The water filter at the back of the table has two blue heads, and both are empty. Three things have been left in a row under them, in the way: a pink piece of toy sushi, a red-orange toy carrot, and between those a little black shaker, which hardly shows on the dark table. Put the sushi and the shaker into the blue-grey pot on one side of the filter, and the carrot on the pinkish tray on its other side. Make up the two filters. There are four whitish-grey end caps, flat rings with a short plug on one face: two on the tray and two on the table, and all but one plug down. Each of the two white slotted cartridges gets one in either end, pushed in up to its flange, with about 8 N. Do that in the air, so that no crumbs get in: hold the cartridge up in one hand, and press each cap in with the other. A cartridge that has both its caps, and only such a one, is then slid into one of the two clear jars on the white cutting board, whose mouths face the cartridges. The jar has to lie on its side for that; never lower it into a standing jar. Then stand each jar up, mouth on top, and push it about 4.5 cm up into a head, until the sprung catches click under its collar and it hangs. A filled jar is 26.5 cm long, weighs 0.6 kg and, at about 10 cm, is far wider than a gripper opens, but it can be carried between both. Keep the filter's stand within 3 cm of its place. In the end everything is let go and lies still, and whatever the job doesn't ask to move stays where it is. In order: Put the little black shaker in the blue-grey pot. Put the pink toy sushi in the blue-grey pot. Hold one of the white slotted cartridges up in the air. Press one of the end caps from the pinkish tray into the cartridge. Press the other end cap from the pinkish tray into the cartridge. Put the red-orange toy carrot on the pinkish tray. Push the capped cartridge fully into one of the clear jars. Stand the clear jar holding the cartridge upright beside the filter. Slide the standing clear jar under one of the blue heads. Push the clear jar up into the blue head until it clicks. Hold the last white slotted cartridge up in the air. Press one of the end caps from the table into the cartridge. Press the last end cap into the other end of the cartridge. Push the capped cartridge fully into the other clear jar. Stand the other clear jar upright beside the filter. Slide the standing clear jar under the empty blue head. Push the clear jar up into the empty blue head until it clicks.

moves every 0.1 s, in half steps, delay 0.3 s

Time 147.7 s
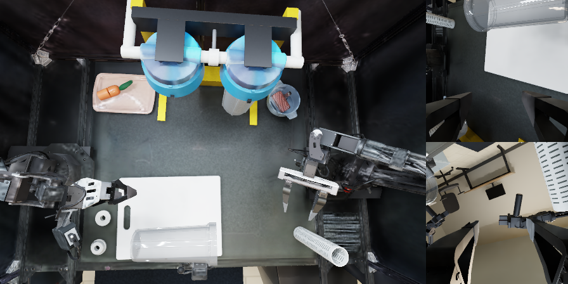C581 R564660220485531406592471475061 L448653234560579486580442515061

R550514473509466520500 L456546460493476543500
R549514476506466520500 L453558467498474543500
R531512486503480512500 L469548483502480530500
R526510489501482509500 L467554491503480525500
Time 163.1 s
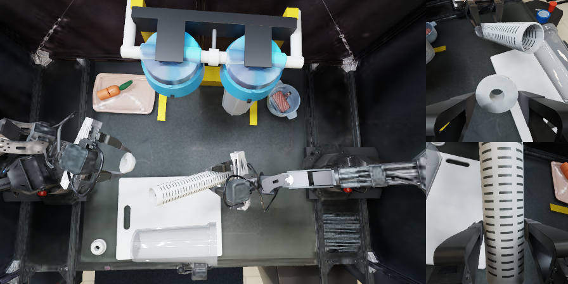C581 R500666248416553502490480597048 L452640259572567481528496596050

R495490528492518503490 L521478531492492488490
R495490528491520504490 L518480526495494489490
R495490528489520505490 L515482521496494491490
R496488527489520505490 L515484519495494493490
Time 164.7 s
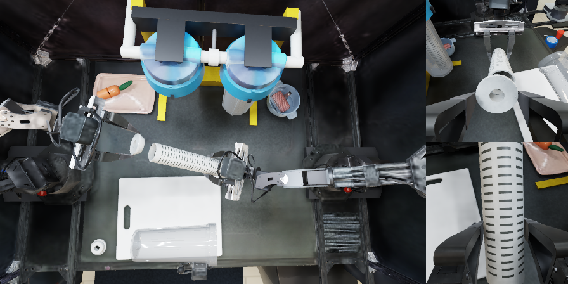C581 R499667257418554518521500598048 L458633267580557483521500598050

R500490500
R500492500
hold
hold
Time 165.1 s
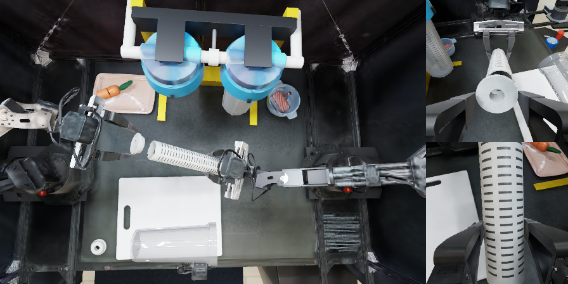C581 R499666257417553518521500598048 L458633268580557482521500598050

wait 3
L503502498
L509506496
L513510494
L514514488
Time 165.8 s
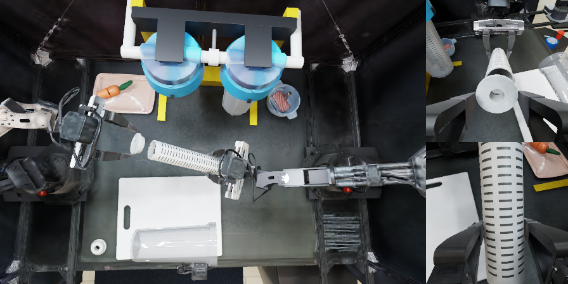C581 R499665257417553518521500598048 L459633268581557483521500598050

L511516485
L510518486
L508520487
L508520487
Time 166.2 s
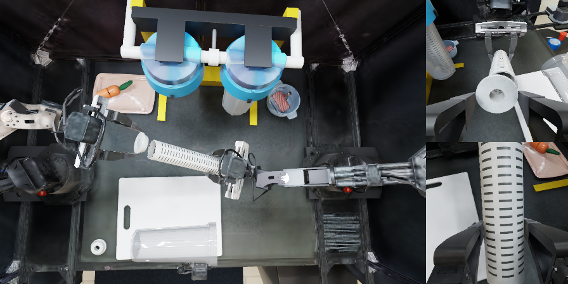C581 R499665258417553518521500598048 L461634268581556484521498598050

L505518489
L500514490
L498512489
L498510489
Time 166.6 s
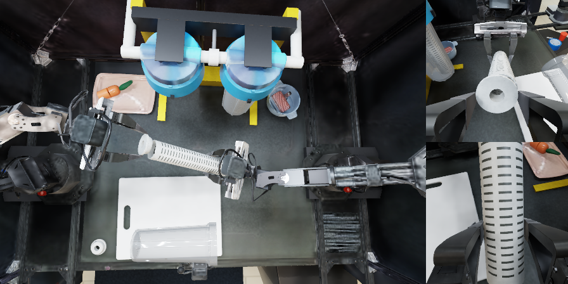C581 R499665258417553518521500598048 L463635267581556484521498598050

L498510489
L496512491
L498508494
L498504497
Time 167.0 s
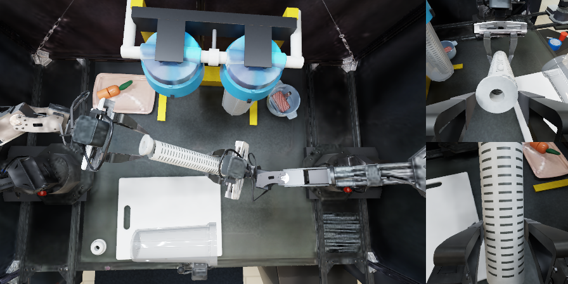C581 R499665258417553518521500598048 L463636267581556483521499598050

L499504496
hold
hold
hold
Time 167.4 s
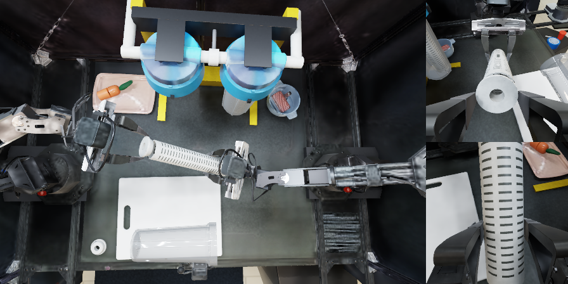C581 R499665258417553518521500598048 L463637266580557483521500598050

hold
L503500501
L506502498
L506502498
L504502499
L506506501
L507506500
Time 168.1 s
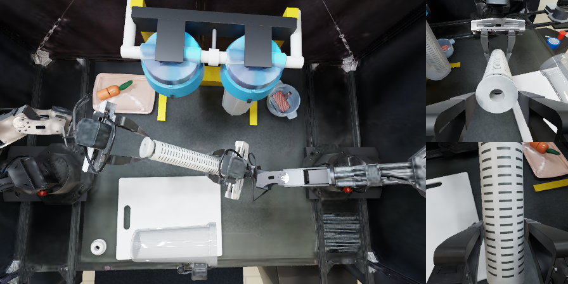C581 R499665258417553518521500598048 L463637266581556483521499598050

R498498501501500502490 L508510497
R497494502 L508510494499500503490
R496492505504500502490 L510512493
R496488505 L513514494501502504490
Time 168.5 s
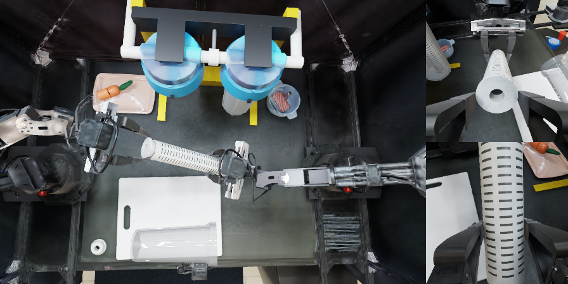C581 R499665258417553518521499598048 L464637265581557483521499598050

R493486505505500504490 L512514489
R493486505 L510514490
R493484505 L505510494
R493482505503498505490 L505510489
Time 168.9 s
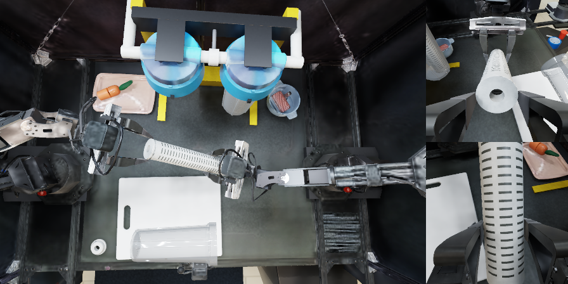C581 R499665258417553519521498598048 L466639265580558483521500598050

R492484503 L505510489
R492482503 L505510489
R492484503 L505510489
R492484503 L503508491
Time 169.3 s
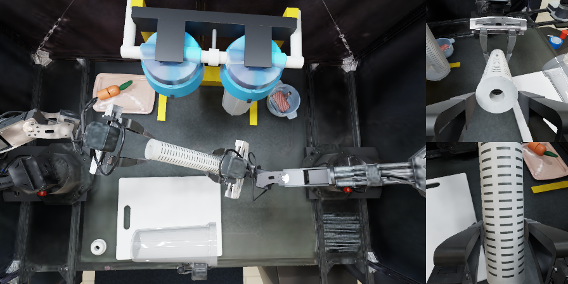C581 R499665258417552519521498598048 L466639265580557484520499598050

R494484502 L503508491
R492484503 L503510491
R493484500 L503510491
R493482500 L503508491
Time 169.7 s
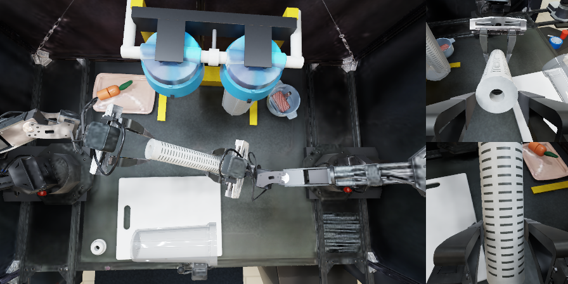C581 R499665258417552519521498598048 L466639265580557484520499598050

R494484502 L503508491
R493484500 L503510491
R493484500 L503510491
R493484500 L503508491
R494484502 L503510491
R493484500 L505508489
R494484502 L503508491
R494484502 L503510491
R494484502 L503508491
R494486502 L504508492499502503514
R496490501501500502490 L503508493499502503511
R497494502 L501504497499502503508
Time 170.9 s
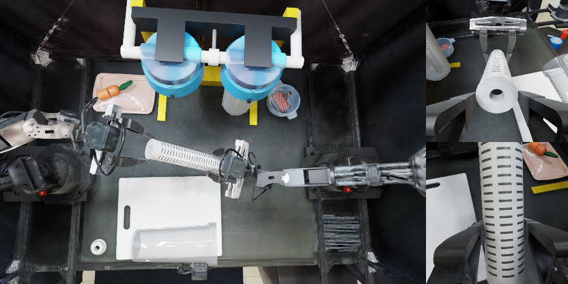C581 R499665258417552519521498598048 L466639265580557484520499598050

R502504499 L496496508
R503506501 L492492513501498497500
R504506499499500498490 L490486517
R504508499 L469472519
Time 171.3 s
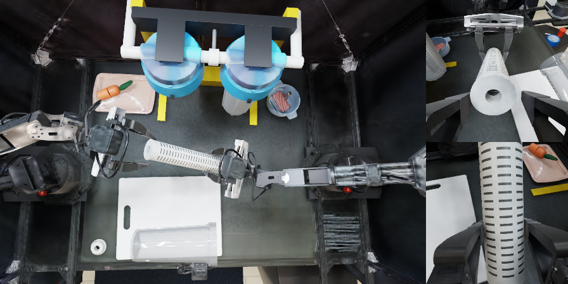C581 R498664258416551519521497598048 L466640263579559482522500597060

R504508499 L453458520
R504506499 L447454515503500498500
R503506501 L451458510503504498500
R511506502 L465480488502514499500
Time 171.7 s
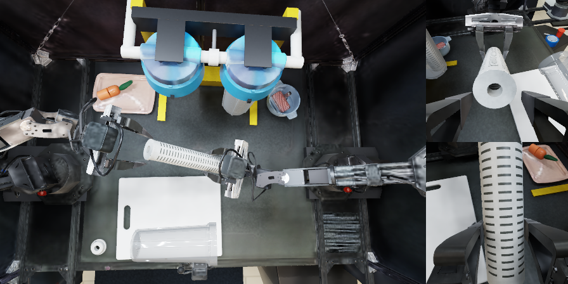C581 R498664258416551519521497598048 L462638265579559482522501598060

R519506504 L482500474503522501500
R531504503 L496522455501532502500
R536500502 L502540443501536504500
R527500501 L503536452498528504500
